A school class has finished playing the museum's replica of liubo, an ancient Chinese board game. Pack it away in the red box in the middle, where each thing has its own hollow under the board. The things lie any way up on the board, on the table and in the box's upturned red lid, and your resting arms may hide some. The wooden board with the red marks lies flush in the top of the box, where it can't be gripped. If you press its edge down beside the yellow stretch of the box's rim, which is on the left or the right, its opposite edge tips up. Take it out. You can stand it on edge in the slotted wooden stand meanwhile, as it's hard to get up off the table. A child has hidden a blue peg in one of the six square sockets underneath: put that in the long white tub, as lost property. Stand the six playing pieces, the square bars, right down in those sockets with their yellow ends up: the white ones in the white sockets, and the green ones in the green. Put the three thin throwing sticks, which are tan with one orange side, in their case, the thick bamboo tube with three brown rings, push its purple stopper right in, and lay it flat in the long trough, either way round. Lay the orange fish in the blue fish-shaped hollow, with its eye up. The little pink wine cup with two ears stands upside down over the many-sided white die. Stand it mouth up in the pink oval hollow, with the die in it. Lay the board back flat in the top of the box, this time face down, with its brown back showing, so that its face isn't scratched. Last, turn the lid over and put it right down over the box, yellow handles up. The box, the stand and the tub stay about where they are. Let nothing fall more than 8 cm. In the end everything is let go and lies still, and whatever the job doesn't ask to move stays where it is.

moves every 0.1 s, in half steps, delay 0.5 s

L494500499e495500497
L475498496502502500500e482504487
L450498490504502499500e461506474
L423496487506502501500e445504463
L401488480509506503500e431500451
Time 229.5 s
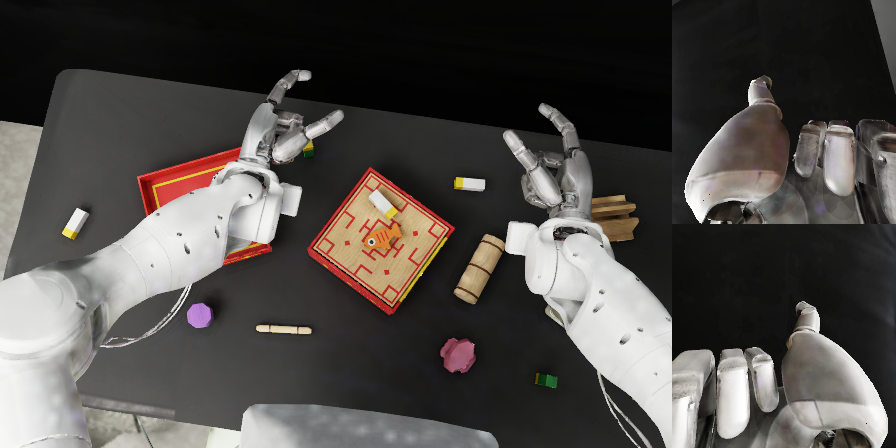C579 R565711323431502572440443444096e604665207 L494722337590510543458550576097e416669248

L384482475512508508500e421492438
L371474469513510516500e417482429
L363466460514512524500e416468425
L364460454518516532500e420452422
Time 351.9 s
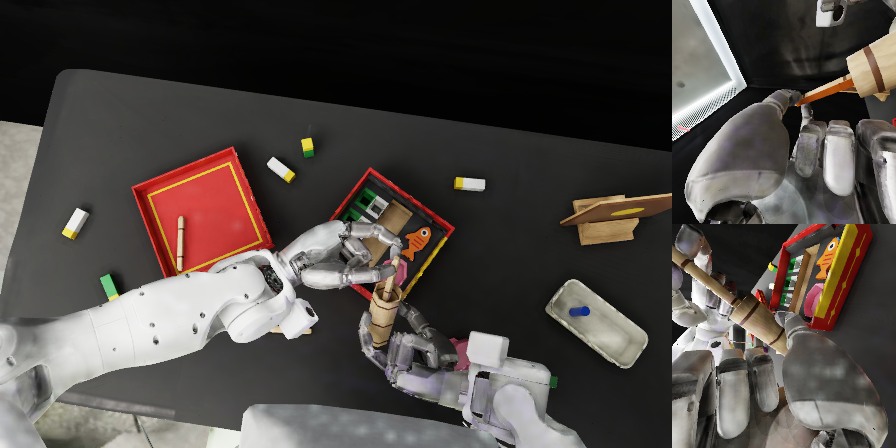C579 R516724259461520590590529532036e592688159 L518702272593477470538554575009e400672234

L498518488
L498516490e501516482
L499516492e501518480
L498516490
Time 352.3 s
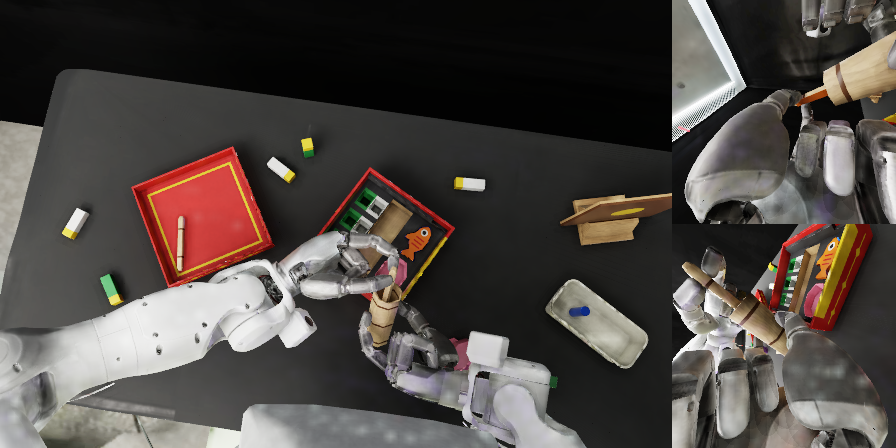C579 R516724259461520590590529532036e592688159 L517706269593477470538554575009e400675232

L499512492
L499506496500500500516
L500502498500500500516
L500500500500500500512
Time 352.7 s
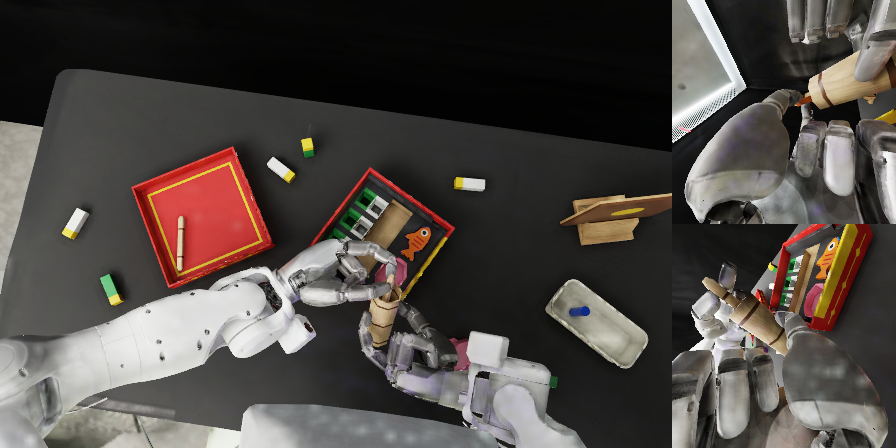C579 R516724259461520590590529532036e592688159 L517711266593477470538554575009e401678230

hold
hold
hold
hold
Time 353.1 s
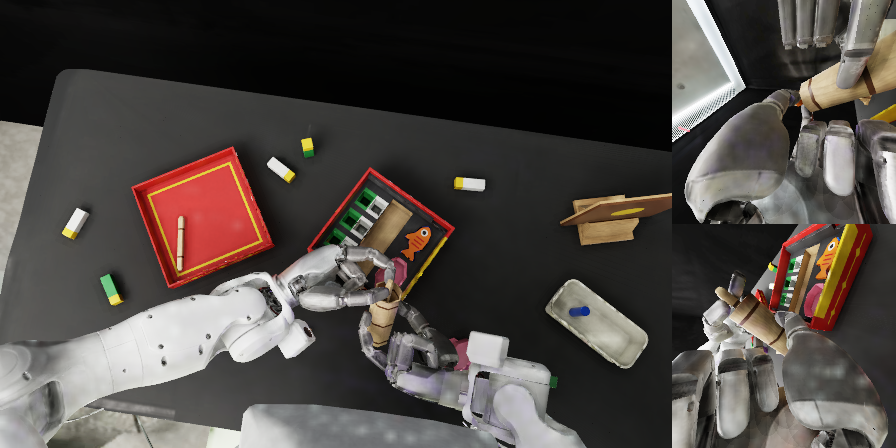C579 R516724259461520590590529532036e592688159 L516712265593477470538554575013e401679229

L501490508
L502480514
L503478518e497502494
L503478518e499504494
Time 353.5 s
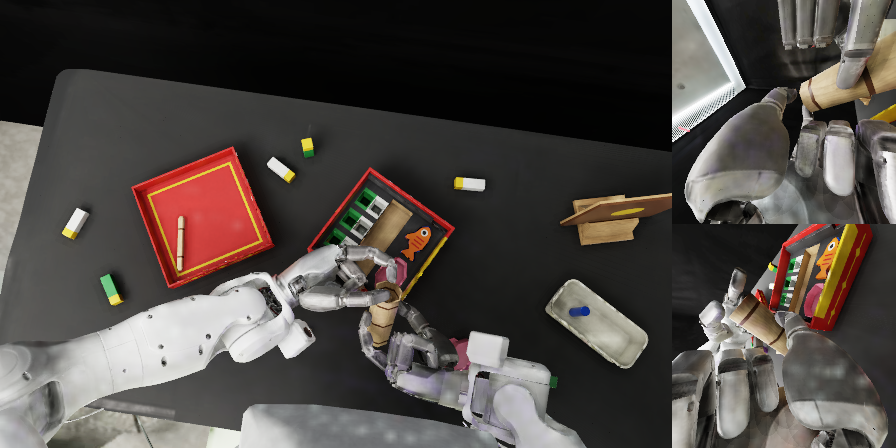C579 R516724259461520590590529532036e592688159 L516712265593477470538554575020e401679229

L501488508
L500494502
L500500500
hold
hold
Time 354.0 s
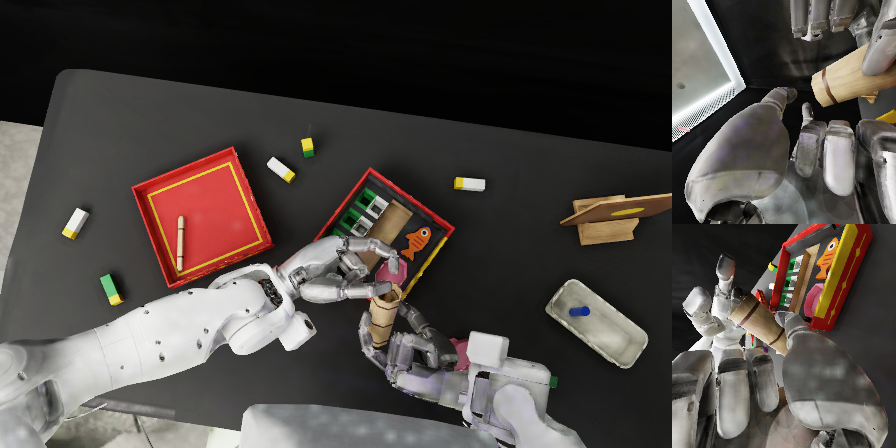C579 R516724259461520590590529532036e592688159 L517708268593477470538554575020e401678229

hold
hold
L498498498503502504500e496498499
L494496491512506510500e489492496
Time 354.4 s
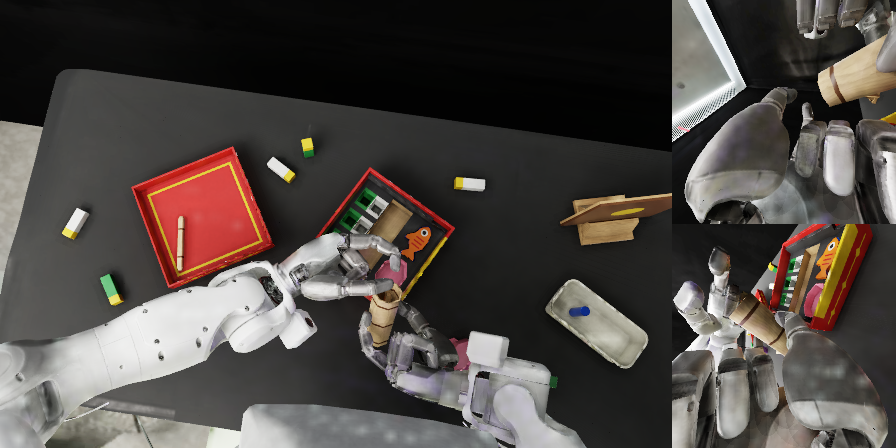C579 R516724259461520590590529532036e592688159 L517707269593477470538554575020e400678228

L489494484524510520500e478484492
L481496481535510528500e471478487
L473498484543510535500e466474481
L466500494545508539500e464470482
L462500502545504539500e467470483
L463500510543500535500e471472485
L470498513535498527500e480478487
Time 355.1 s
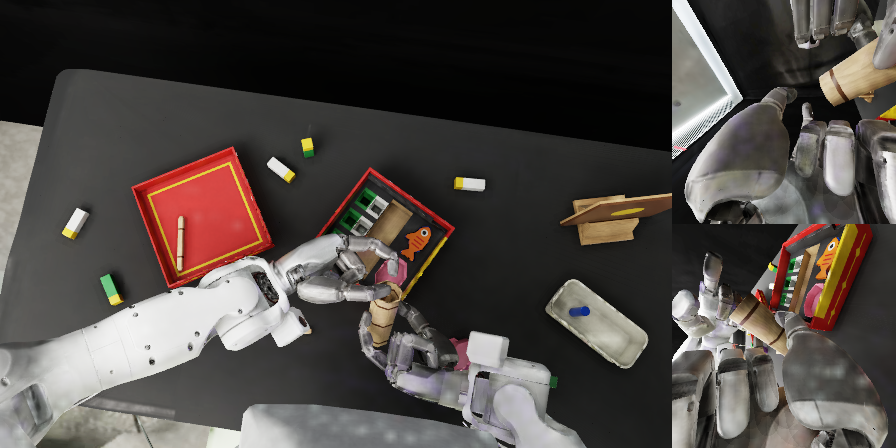C579 R516724259461520590590529532036e592688159 L516706266592492463536548580020e397676227

L482498511521498517500e488486492
L492500503507500507500e495494497
hold
hold
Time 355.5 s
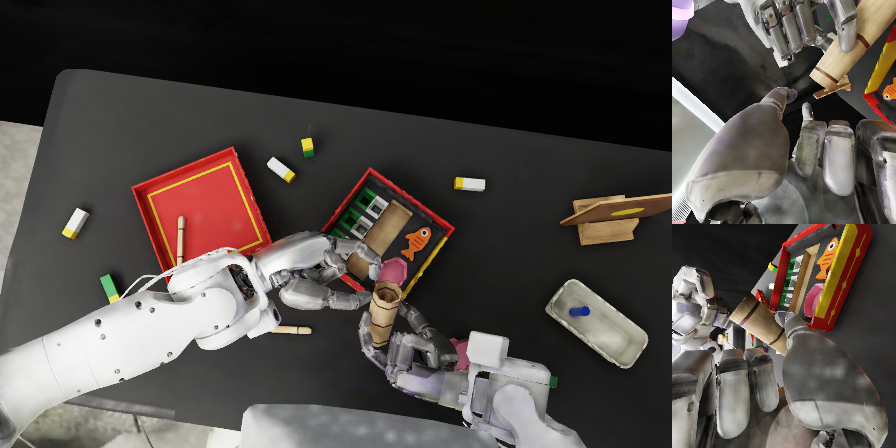C579 R516724259461520590590529532036e592688159 L509706265587530462530528591020e391671224

hold
hold
L498508498501500504500e500500500
L494534489504502513500e500502498
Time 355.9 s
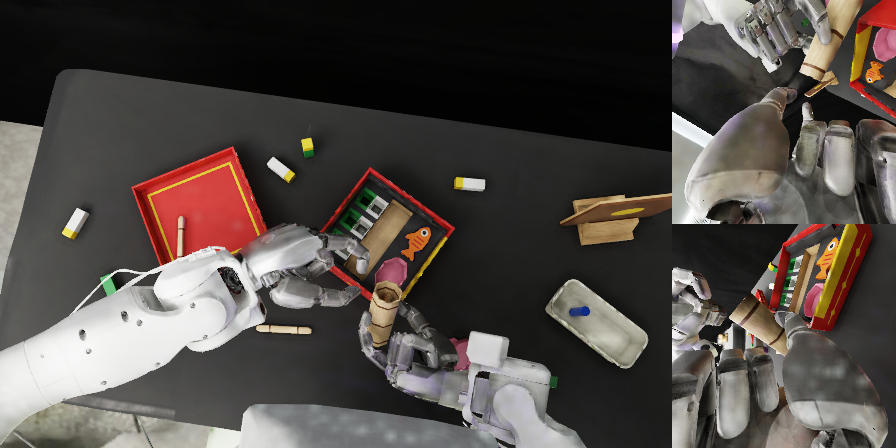C579 R516724259461520590590529532036e592688159 L506705267584544468527519594020e388668222

L488568478508504525500e502504498
L480592469510506535500e502504498
L472606464515506542500e502506498
L463610462520508545500e501506496
L455606463522508547500e501506496
L452600466524508545500e501506496
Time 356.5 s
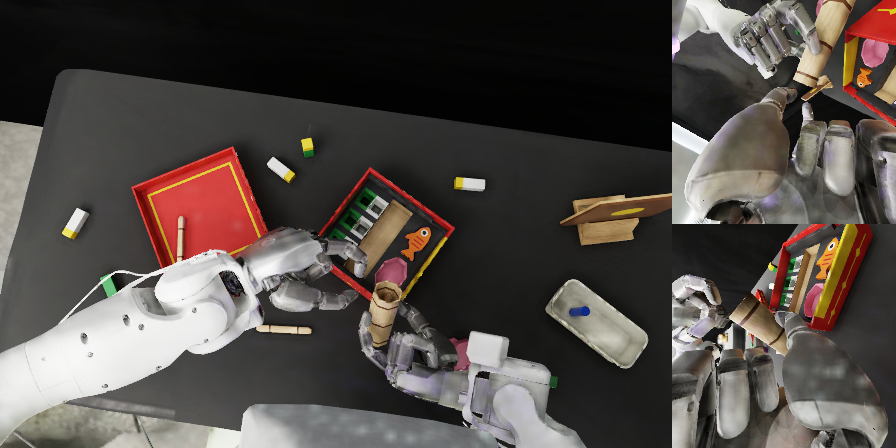C579 R516724259461520590590529532036e592688159 L505711265580551468526518595020e388668222

L453584472525508540500e501506496
L456566477524508534500e501506496
L464550482523508527500e501506496
L474534488517506519500e502504498
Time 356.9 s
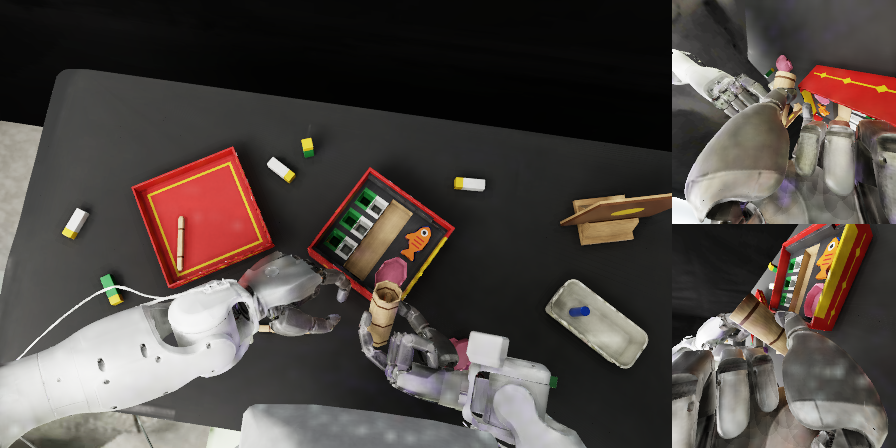C579 R516724259461520590590529532036e592688159 L498733258558577473526514595020e388669221

L485518492510504510500e502502500
L495506497e500502500
hold
hold
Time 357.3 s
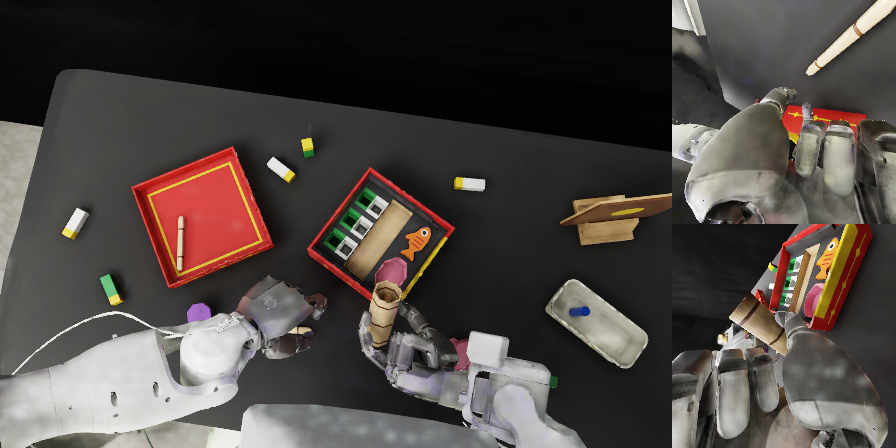C579 R516724259461520590590529532036e592688159 L488750252532594486529504595020e389670220

hold
hold
L500510500
L500516500
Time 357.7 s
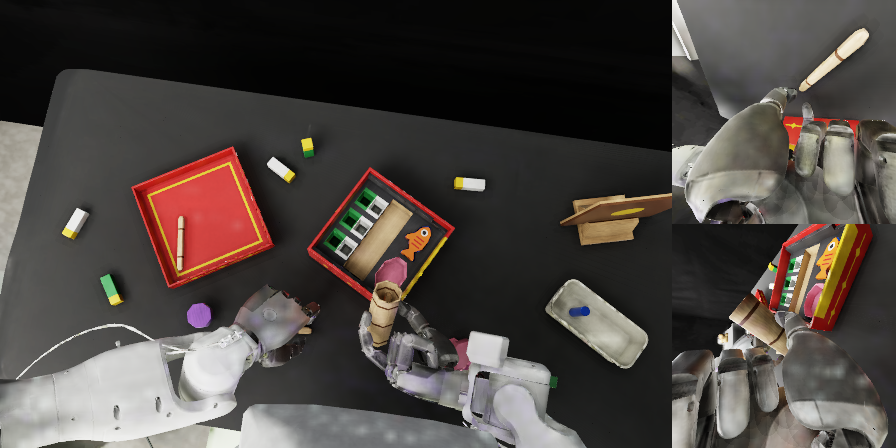C579 R516724259461520590590529532036e592688159 L485753251525596491532500595020e389671220

L502516498
L502512498
L502512498
L500514498
L500512498e502512487
L502508500e502512486
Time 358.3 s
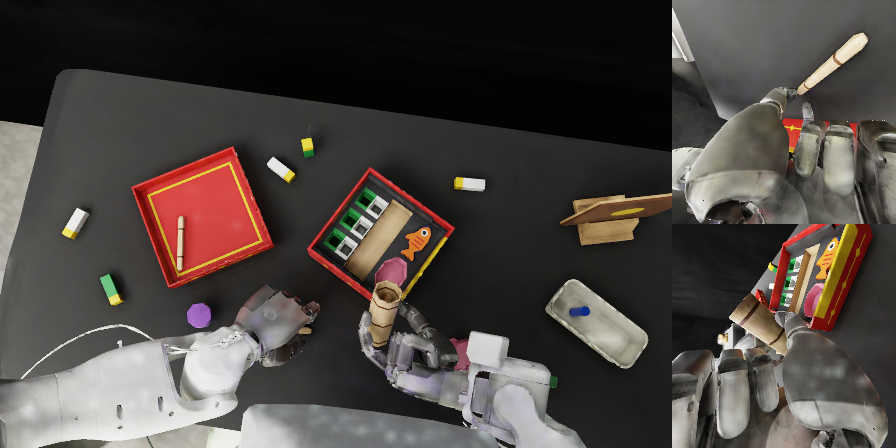C579 R516724259461520590590529532036e592688159 L485755251525597492532500595020e390672220

L501510496
L502506498500500500488
L502500500500500500488
L500500500500500500495
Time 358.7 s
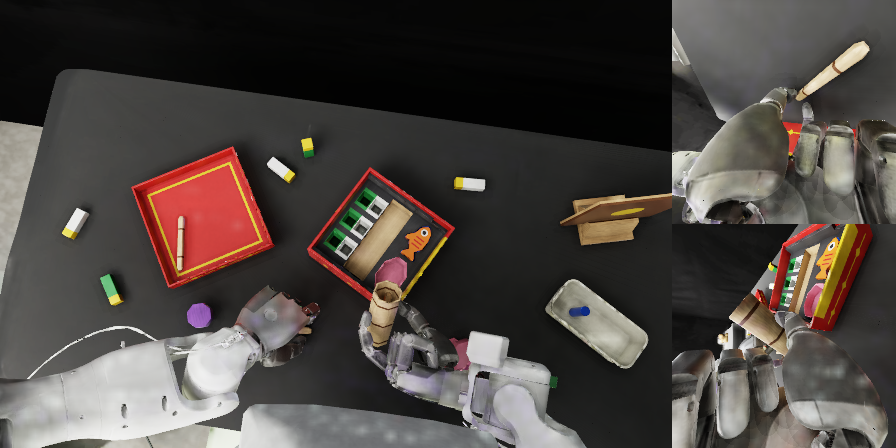C579 R516724259461520590590529532036e592688159 L485758251525597492532500595020e390673220

hold
hold
hold
L500502500
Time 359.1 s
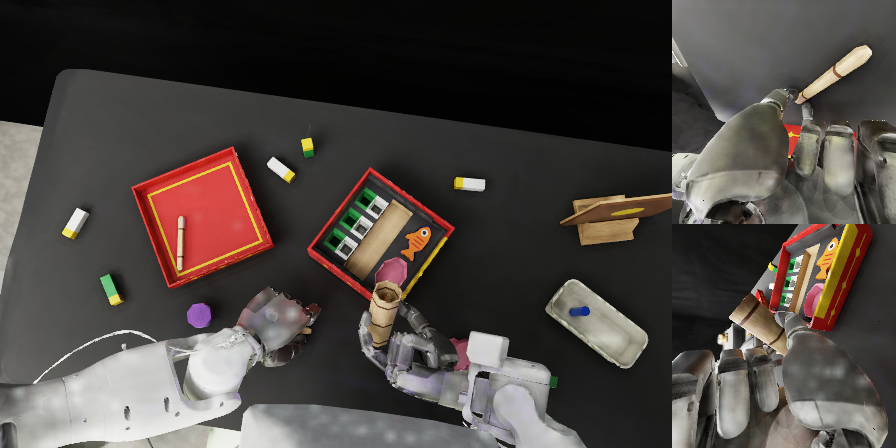C579 R516724259461520590590529532036e592688159 L485760251525597492532500595012e391675218

L500506500
L500506500
L500504498500500500492
L500502498500500500492
L498502498500500500494
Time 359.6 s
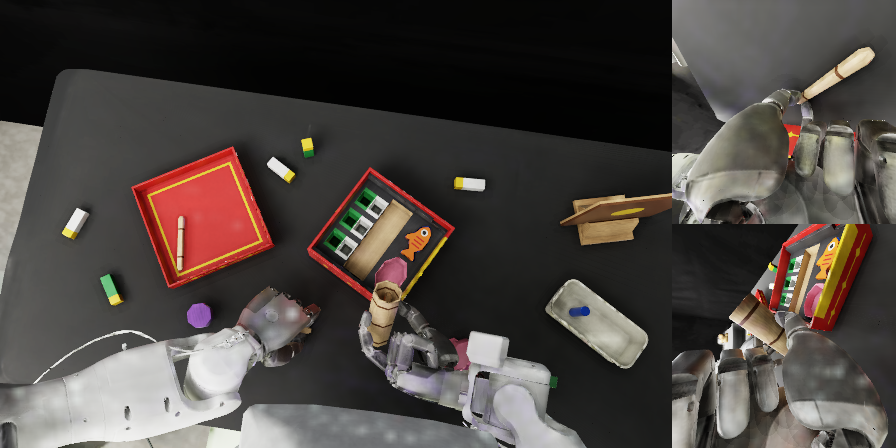C579 R516724259461520590590529532036e592688159 L485760251525597492532500595009e391675218

L498502498500500502494
L500502498498500502494
L500490498
L500478498
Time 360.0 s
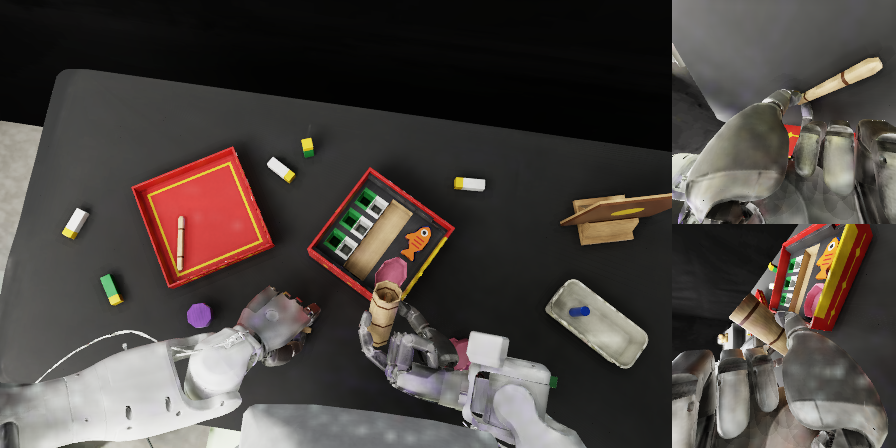C579 R516724259461520590590529532036e592688159 L486760251525596492532499595008e391675218

L498478502
L498490502e494500489
Le498504488
L499500496
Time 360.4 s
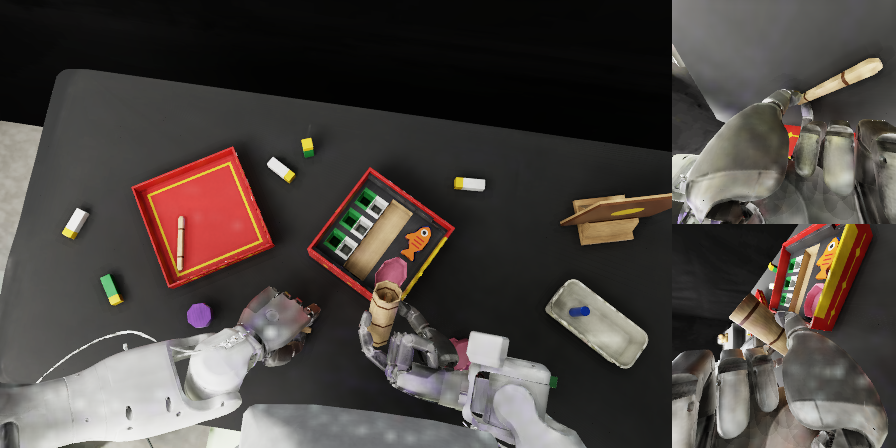C579 R516724259461520590590529532036e592688159 L486760251525597492532500595008e391675218

hold
hold
hold
L503496504500502498494e500498500
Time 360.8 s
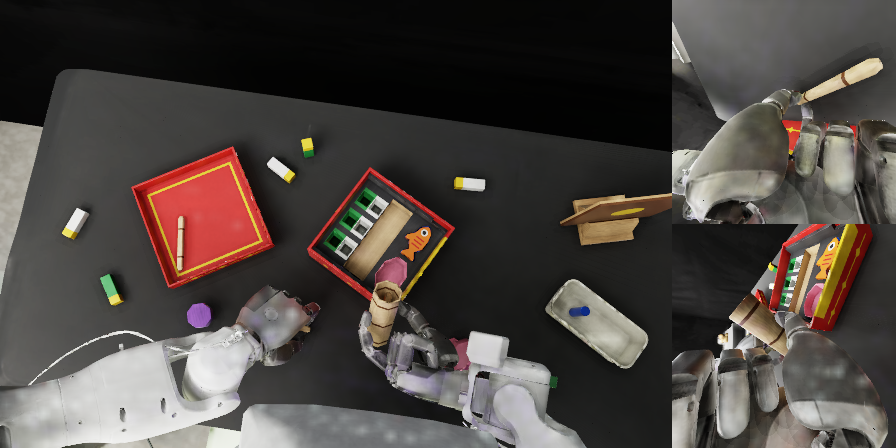C579 R516724259461520590590529532036e592688159 L485757251524597492531500595008e390674217

L507480519497504494494e498494502
L511456541492506489494e495490507
L517430554487510484494e493484509
L520402557486514478494e492480512
L522374557487518472494e490476512
L523348549486524466494e490476512
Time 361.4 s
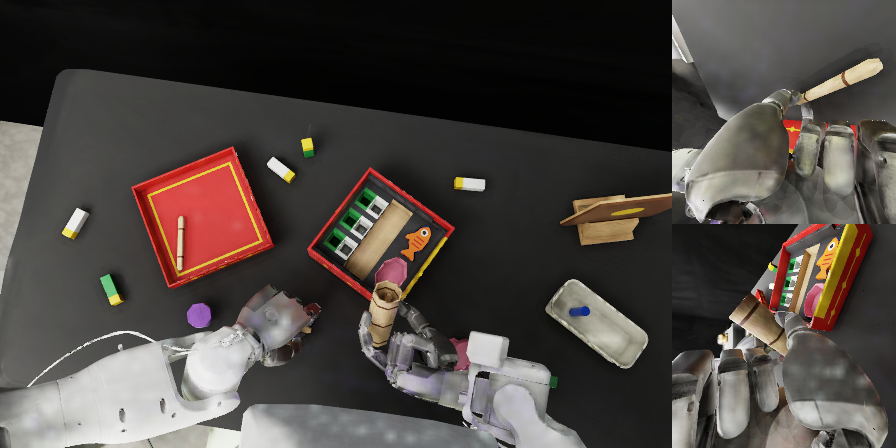C579 R516724259461520590590529532036e592688159 L486755252526596491532500595008e390674217

L518330535487526462494e492476512
L510324521491528461494e491476510
L501328508494528463494e491476508
L495346495496526466494e493480505
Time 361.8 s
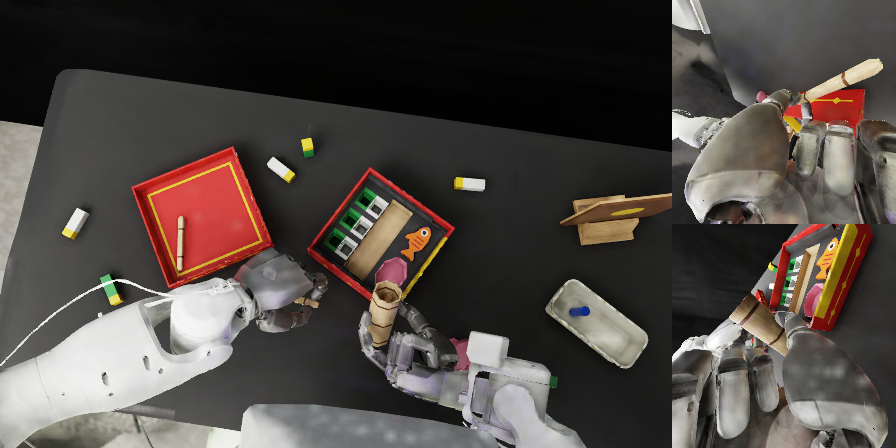C579 R516724259461520590590529532036e592688159 L490738262538590479541504591008e388670219

L492380491500522474494e494486503
L493430493500514486494e496492503
L495474497499504496494e498496500
L500494500
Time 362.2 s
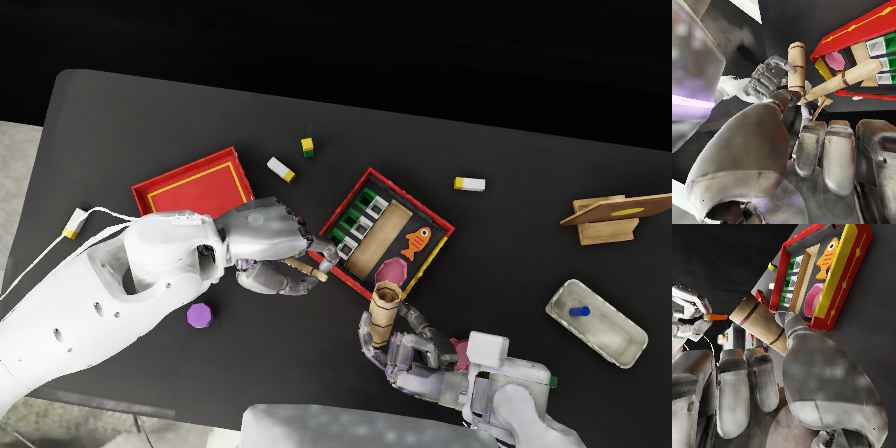C579 R516724259461520590590529532036e592688159 L493702269555574462559497581008e386665221

L500500500
hold
hold
hold
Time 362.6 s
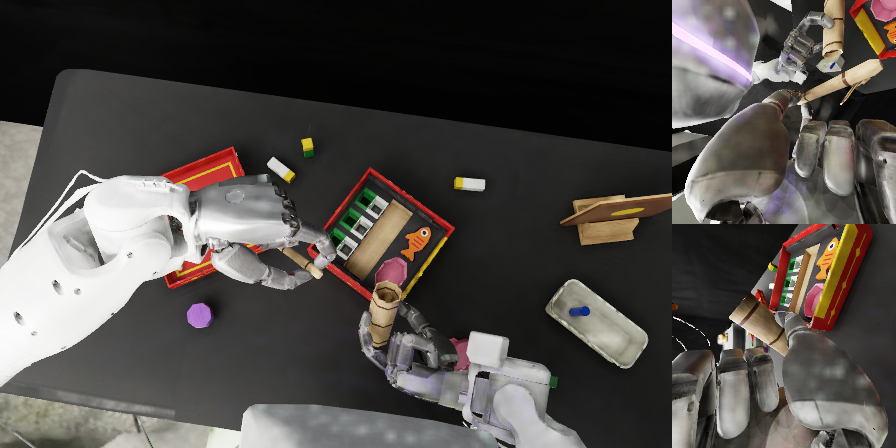C579 R516724259461520590590529532036e592688159 L492681267561565454568488572008e385663222

L511500502495498493494e506510501
L534500506480492479494e521538503
L561502510459486464494e543574501
L576506517441480453494e565600491
L581516525426474448494e581612474
L576530530418472447494e592610454
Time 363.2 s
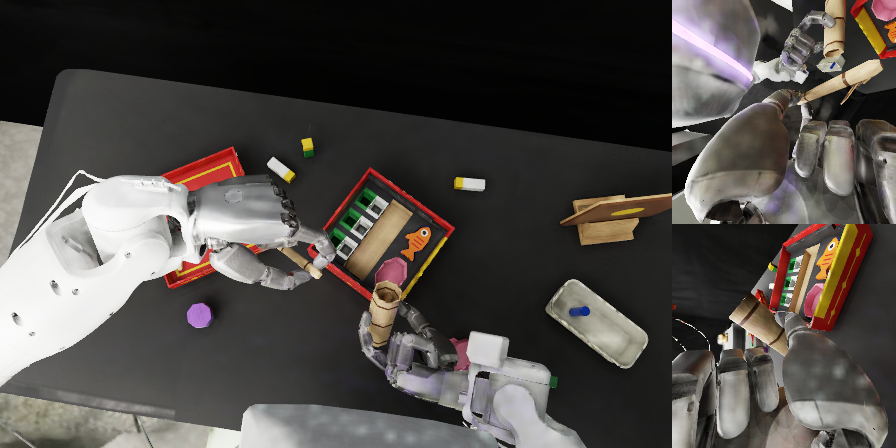C579 R516724259461520590590529532036e592688159 L492681267561564453568488573008e386664222

L564542530415472452494e595598439
L551552526420474459494e590578434
L537550516436480468494e573554441
L523534506460490480494e546530462
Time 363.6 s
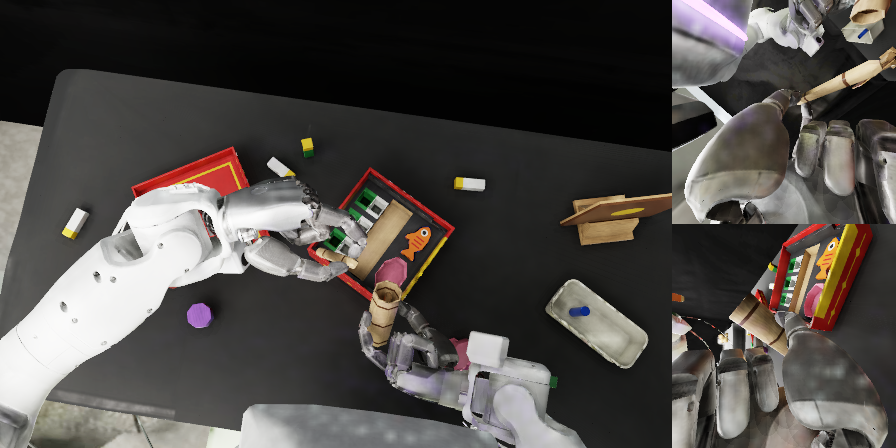C579 R516724259461520590590529532036e592688159 L505681271581525447555498583008e396679220

L511514502485496492494e520510486
hold
hold
hold
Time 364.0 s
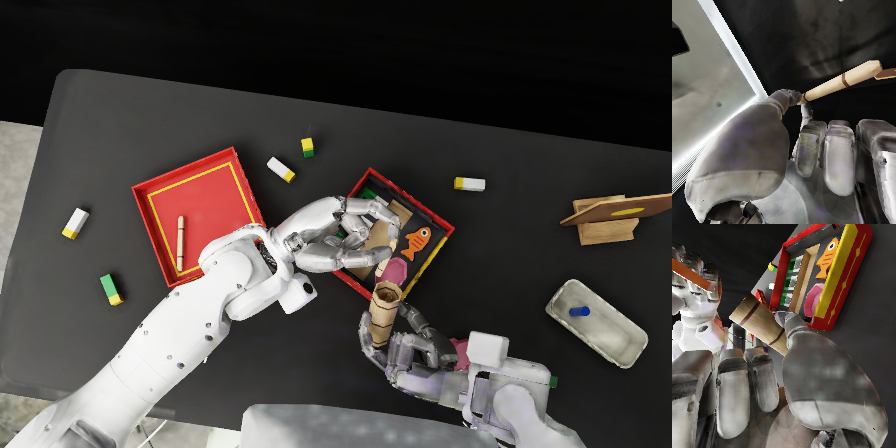C579 R516724259461520590590529532036e592688159 L517691277589470467543533584008e413697209

hold
L499510492499498504494
L497518484499496506494
L497524480497496509494
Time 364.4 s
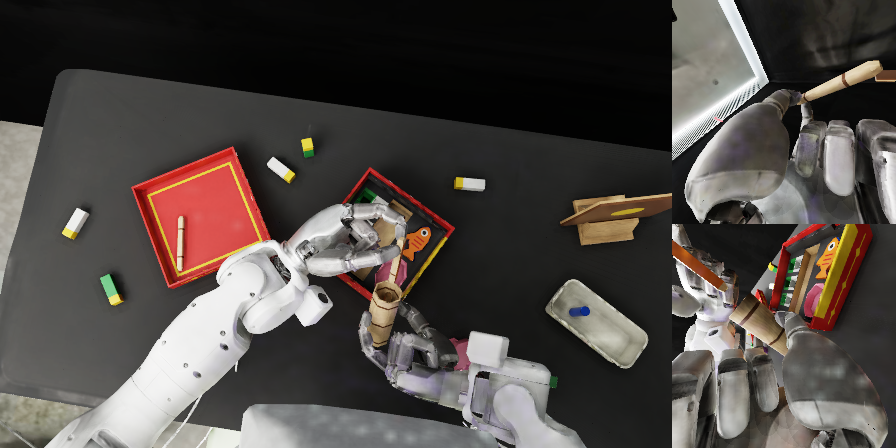C579 R516724259461520590590529532036e592688159 L519694278588461474542540581008e418700204

L497522482497496507494
L495522485
L495522483
L497524482
L497524482
L497522484
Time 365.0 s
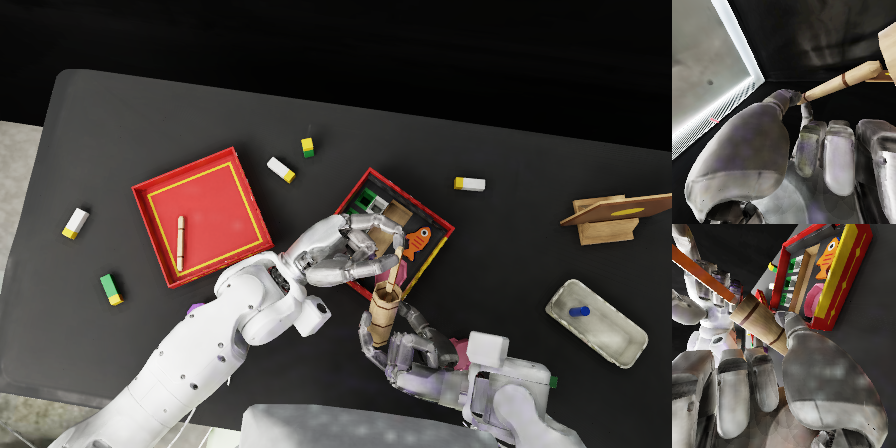C579 R516724259461520590590529532036e592688159 L518697275591464477538543582008e416700202

L497520484
L498520486
L498520486
L498518486
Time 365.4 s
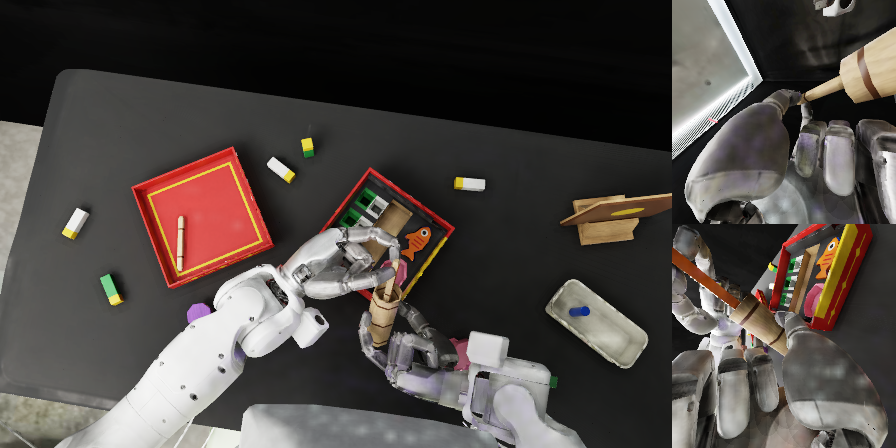C579 R516724259461520590590529532036e592688159 L517702271591465478537544582008e415700199

L498518488
L498516490
L499512492
L499512492
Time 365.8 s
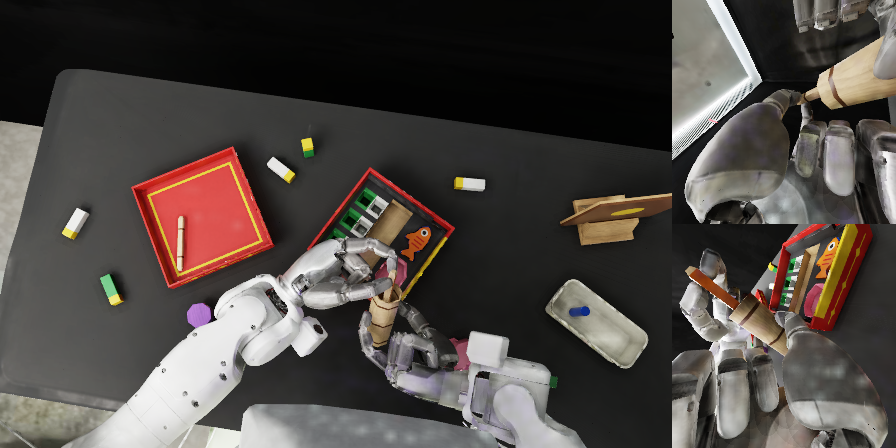C579 R516724259461520590590529532036e592688159 L517706268591465478537544582008e415700197

L499508494
L499502496500500500516
L500500498500500500516
L500500500500500500512
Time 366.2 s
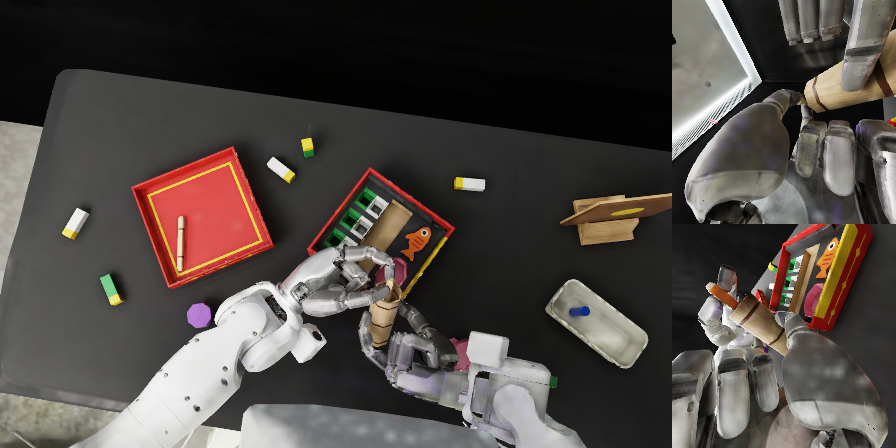C579 R516724259461520590590529532036e592688159 L516710266591465478537544582008e415700196

hold
hold
hold
hold
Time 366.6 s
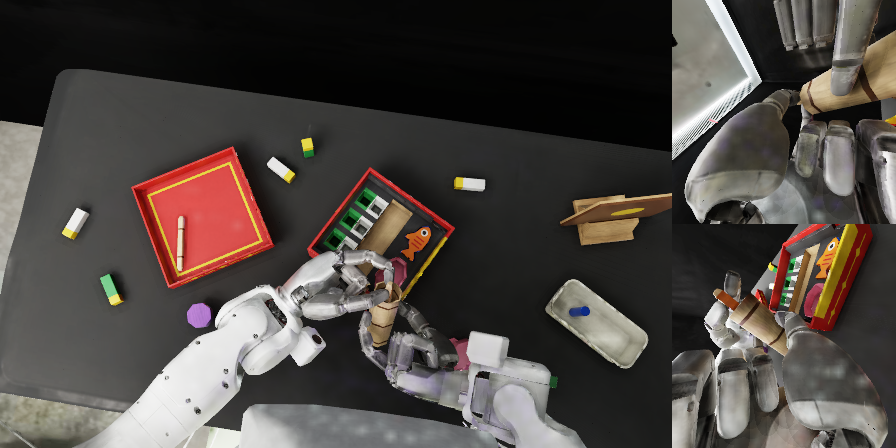C579 R516724259461520590590529532036e592688159 L516711265591465478537544582013e415700195

L501492508
L503482516
L503478520
L505478519
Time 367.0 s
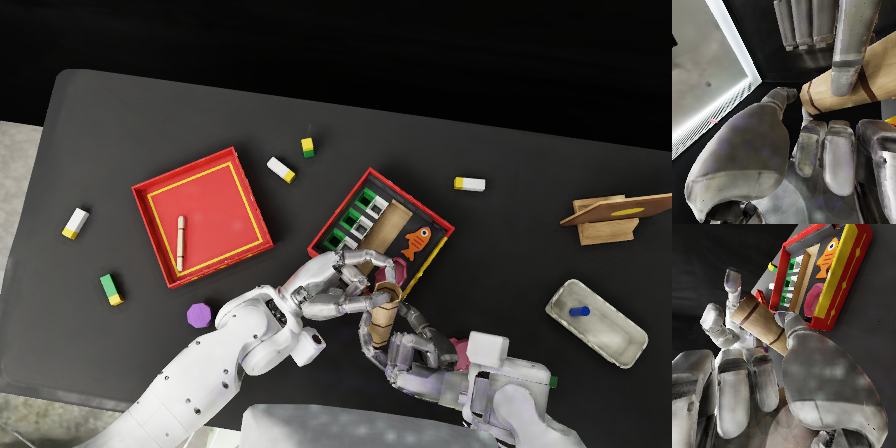C579 R516724259461520590590529532036e592688159 L516711265591465478537544582019e415700196

L504486511
L501494504
hold
hold
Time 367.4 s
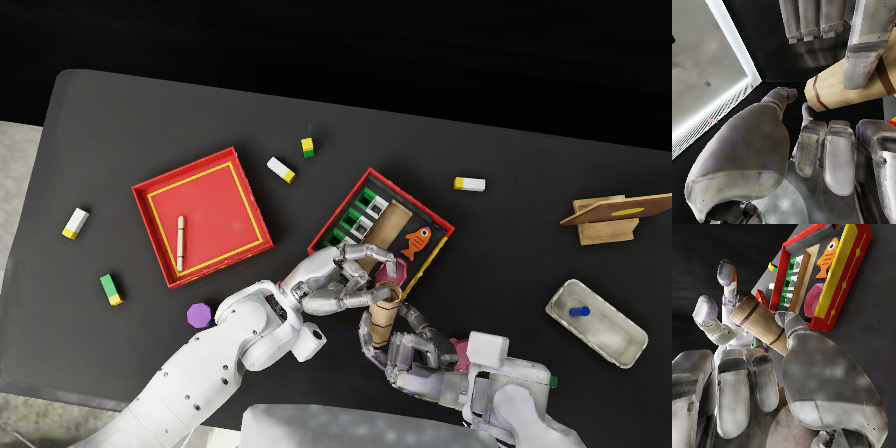C579 R516724259461520590590529532036e592688159 L517709267591465478537544582019e415700197

hold
hold
L503502508500498502500e501500506
L509510531499494508500e507502519
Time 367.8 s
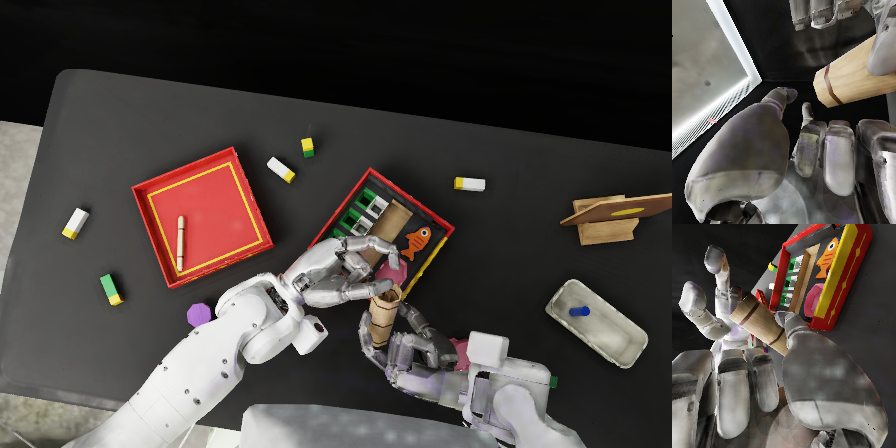C579 R516724259461520590590529532036e592688159 L517707269591465478537544582019e416700198

L518518560498488514500e516502536
L525520589497482521500e525502553
L527520613496476525500e530498568
L527516633495470527500e536490581
L519506649495466529500e540482591
L511492658495462529500e543472596
L500478664493458530500e545460600
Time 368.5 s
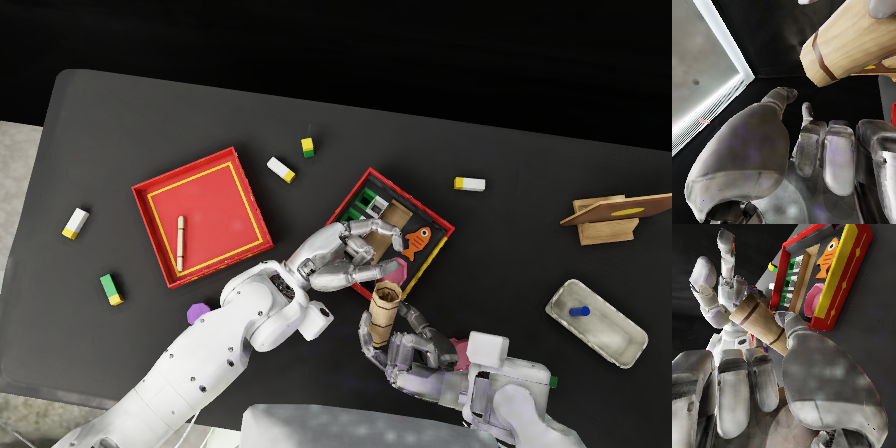C579 R516724259461520590590529532036e592688159 L520710279595473484527548583019e418700204

L485460663492454526500e545450598
L472440657495452521500e542440592
L464424644497452517500e541432584
L457412627498454513500e537428575
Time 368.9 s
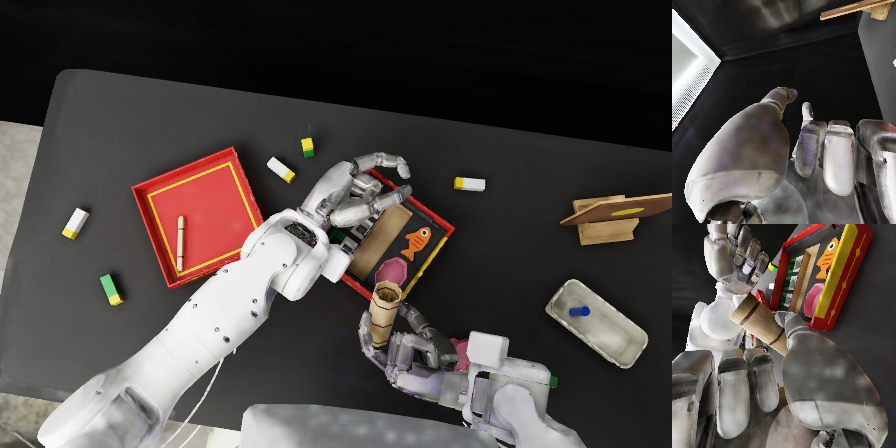C579 R516724259461520590590529532036e592688159 L524713308599494508496554584019e426697221

L453406605499456508500e533430563
L452410585501460504500e527434550
L458418564500468502500e521444539
L469436544502476500500e517456526
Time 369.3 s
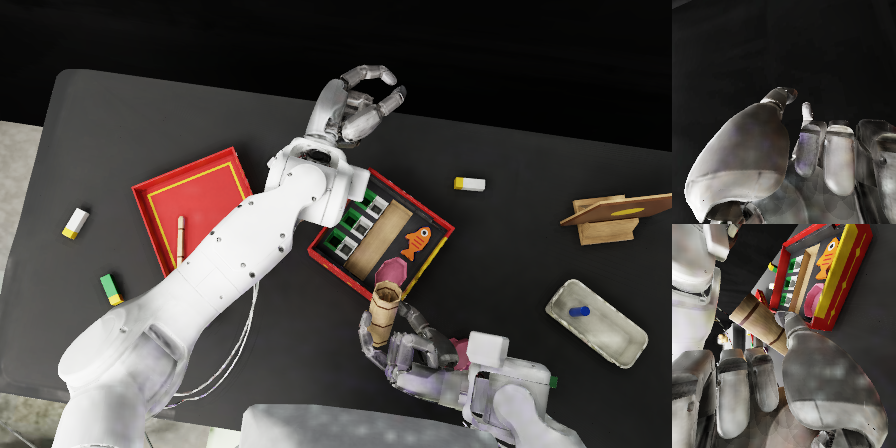C579 R516724259461520590590529532036e592688159 L519705342590513542458555572019e435687241

L482460523502486500500e511474514
L493484507e503490506
hold
hold
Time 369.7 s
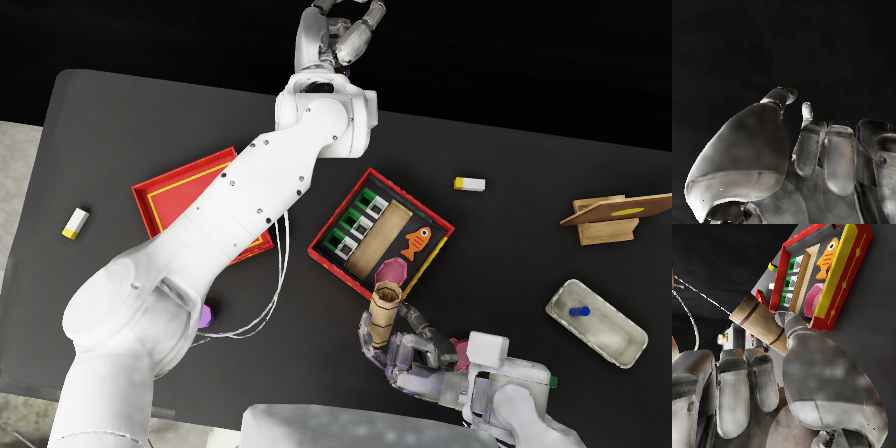C579 R516724259461520590590529532036e592688159 L509687363572519567435553555019e441673253

hold
hold
L504500499e502500500
L517498493500504500500e502496502
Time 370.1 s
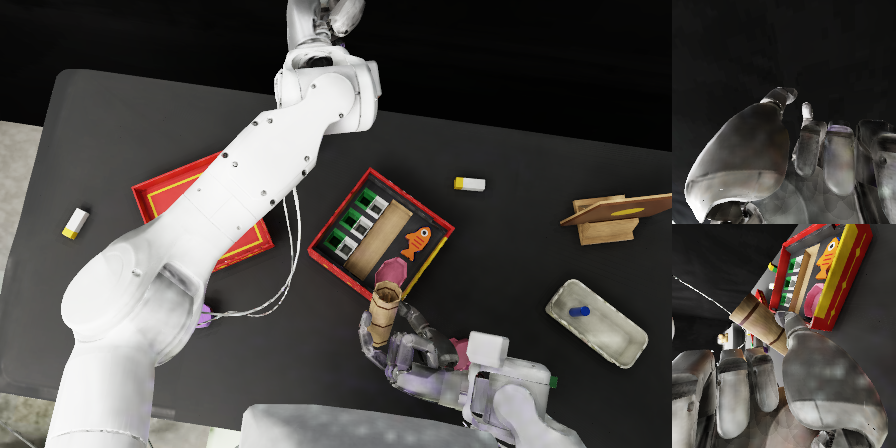C579 R516724259461520590590529532036e592688159 L506680367565518573430553549019e443668256

L536496484500510502500e501492504
L551492477501514504500e501486506
L564494469499518504500e504482510
L574498457499522506500e504478510
L580504448498524511500e504474511
L579514440496526513500e504470511
L578526432494526515500e504468511
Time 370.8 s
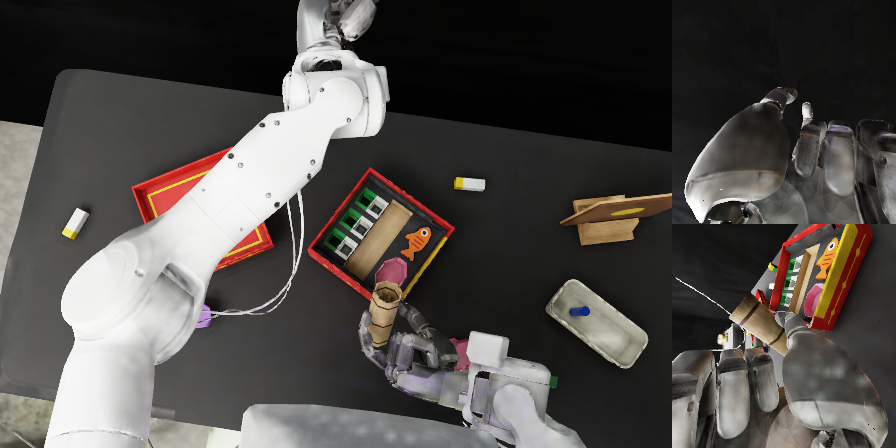C579 R516724259461520590590529532036e592688159 L513679364569519569433552553019e443666257

L566540426491526518500e504464511
L556556422489526520500e502460512
L537572421488526524500e502458512
L515582420485522529500e500458510
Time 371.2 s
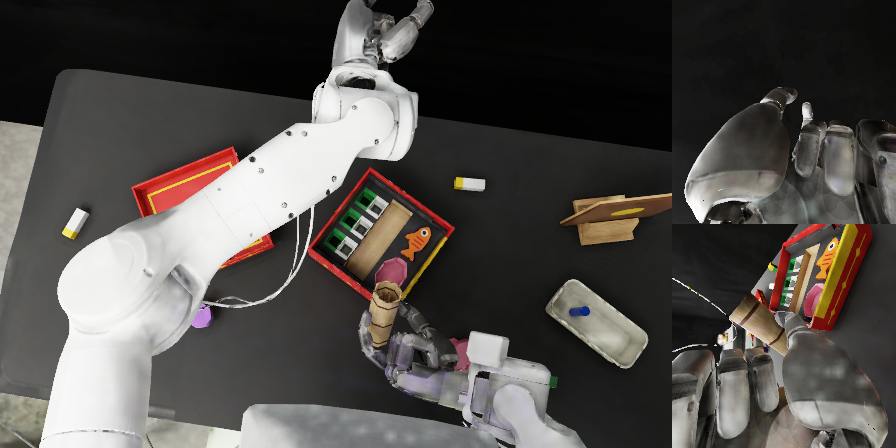C579 R516724259461520590590529532036e592688159 L527681355578525558439549562019e444661259

L491592422483518531500e500456510
L463602427481514534500e499454508
L436604436482510536500e497454507
L410604446480506538500e497452505
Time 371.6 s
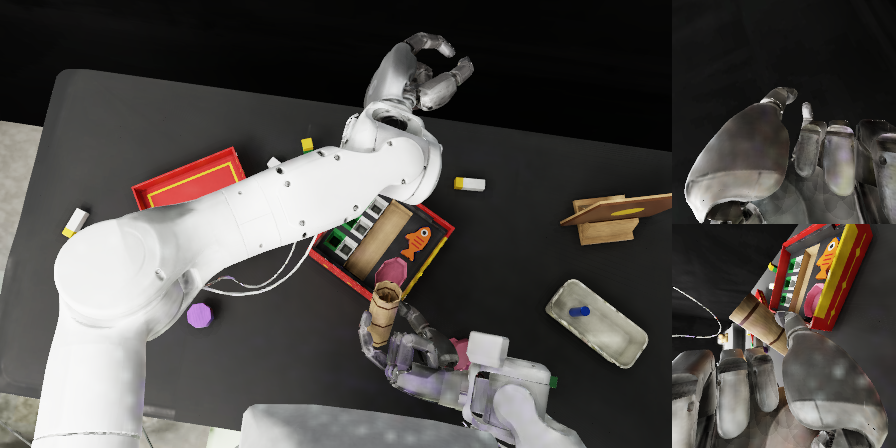C579 R516724259461520590590529532036e592688159 L540692338583540539445547569019e444654261

L384598453478500540500e496452503
L363586460480494540500e494452501
L346574467482490540500e494454501
L335558473482486538500e494454499
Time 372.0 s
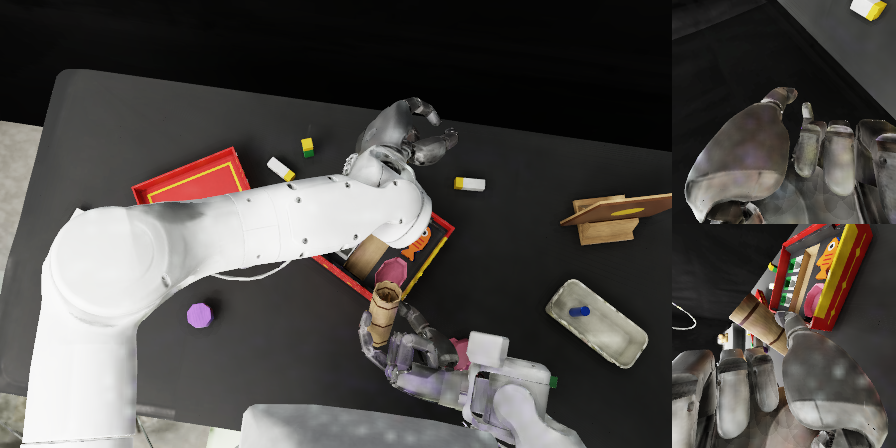C579 R516724259461520590590529532036e592688159 L536713322574564522443543570019e444644263

L329544474484482537500e493456497
L330528476486480535500e493460495
L332514478487478533500e493460495
L342502478491476528500e493464495
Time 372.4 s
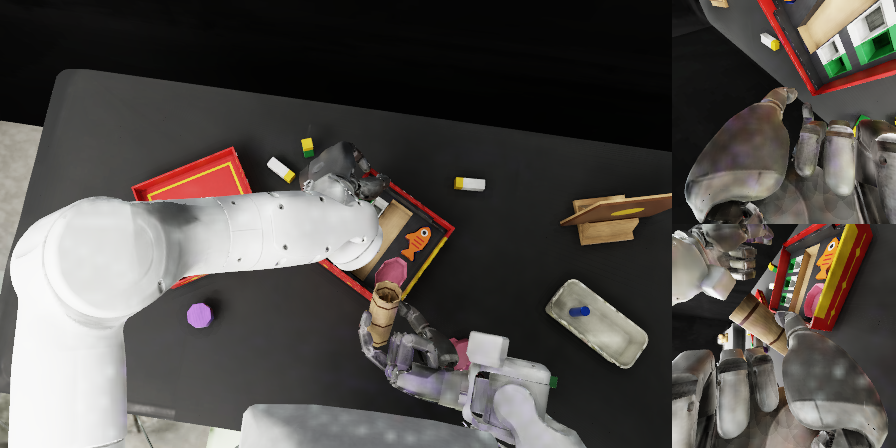C579 R516724259461520590590529532036e592688159 L509734311551585511430534562019e443635264

L356492476492476526500e495468493
L373486479493478521500e495472495
L393484480495482517500e495476495
L418484484496486515500e497482494
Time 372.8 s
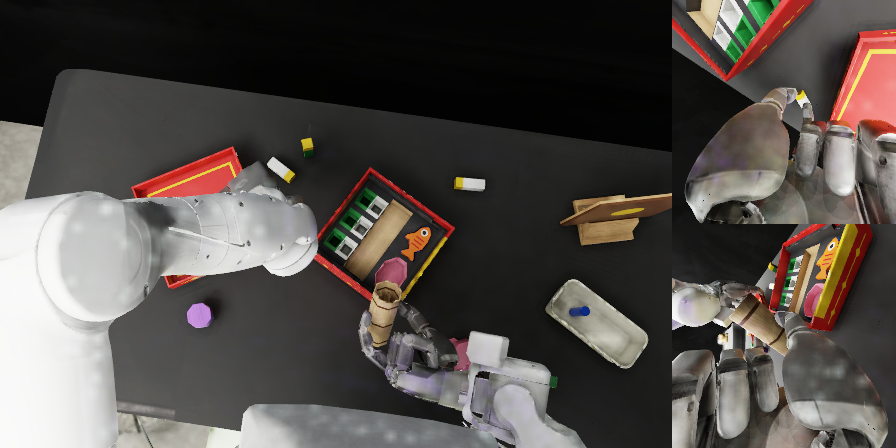C579 R516724259461520590590529532036e592688159 L472743305525597505414520548019e442626263

L441488488498488511500e497488496
L466494492499494506500e500494498
L489498498e500498500
hold
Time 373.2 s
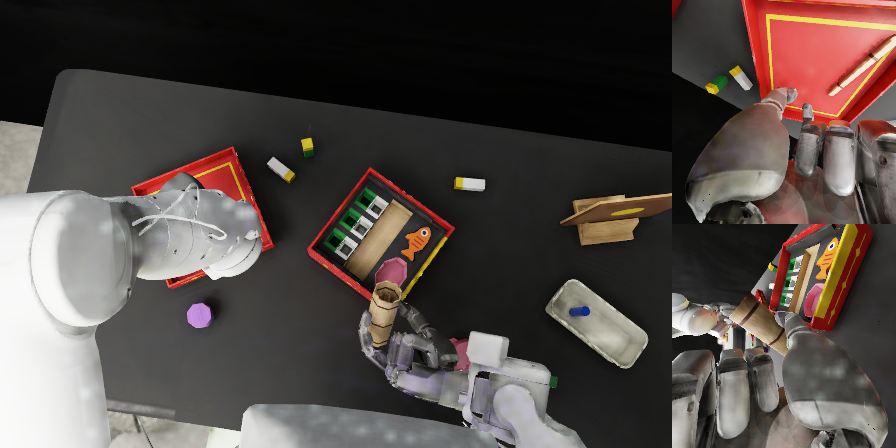C579 R516724259461520590590529532036e592688159 L440741300505600501405505530019e440619262

hold
hold
hold
L502510500
